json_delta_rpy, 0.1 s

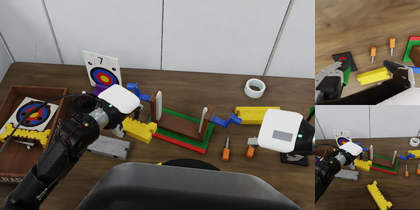R 357 -247 176, 22 -8 -97, 36 93 0, 61, tips -5 99 187, -5 179 181, -14 122 115, -33 124 111, -52 128 109. L 453 116 129, 10 -15 -98, 82 -55 17, 45, tips 10 109 183, 8 173 178, 17 123 114, 36 124 110, 55 128 108. Camera -3 21 815, 61 2 -79, 4 -100 0

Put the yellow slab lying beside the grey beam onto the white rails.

{"right": {"grip": 0.64}, "left": {"position": {"x": 7.3, "y": -14.3, "z": 8.5}, "rotation": {"roll": -0.1, "pitch": 0.0, "yaw": 0.1}, "grip": 0.23}}
